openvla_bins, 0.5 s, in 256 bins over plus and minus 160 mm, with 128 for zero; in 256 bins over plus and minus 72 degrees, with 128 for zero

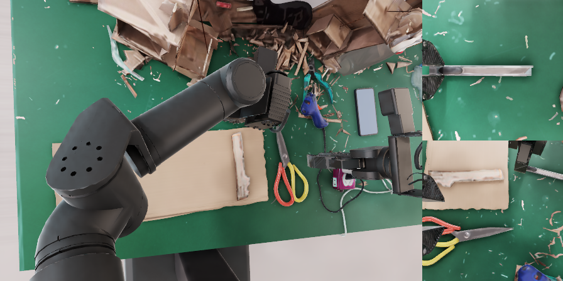R 248 42 595, -41 3 91, 91 -9 41, 31. L 51 -65 714, -26 5 96, 95 20 25, 12. Camera 695, 26 -1 -97

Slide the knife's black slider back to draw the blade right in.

128 128 128 128 128 128 71 128 128 133 128 128 128 0
